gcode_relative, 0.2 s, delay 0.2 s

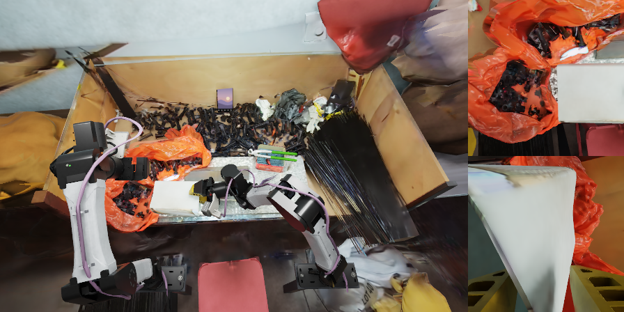R 278 171 73, -6 97 -25, 16 25 95, 33. L 269 338 309, 46 1 -89, -1 -100 -2, 94. Camera -88 29 972, 51 -1 -86, -2 -100 0

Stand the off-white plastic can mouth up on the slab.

T1 G91 G1 X0.1 Y-0.1 Z-0.5 A-0.2 B0.0 C-0.1 S31.2
